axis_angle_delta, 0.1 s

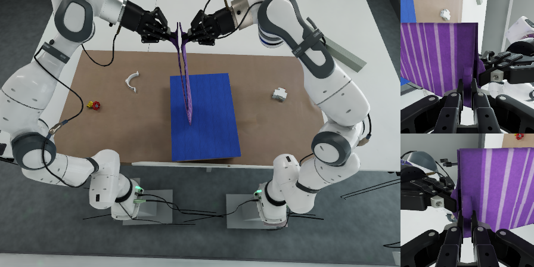R 395 53 635, -19 92 -35, 1 -35 -94, 12. L 393 103 639, 0 -84 -54, 8 -54 84, 12. Camera -197 -1 1182, 40 0 -92, 2 -100 1

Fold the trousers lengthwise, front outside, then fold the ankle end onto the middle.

right position: -0.3 0.0 1.7; rotation: 0.30 -0.91 0.29 1.6; gripper: 0.0
left position: -0.9 0.6 1.2; rotation: -0.79 -0.17 -0.59 3.2; gripper: 0.0
